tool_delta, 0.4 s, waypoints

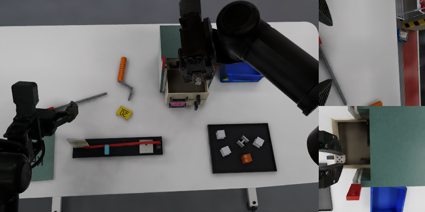R 135 720 376, 20 97 14, 98 -21 4, 17. L -277 812 352, 4 66 75, 100 0 -6, 96. Camera 858, 3 92 38, 100 -4 0

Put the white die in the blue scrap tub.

R501498498501500500483
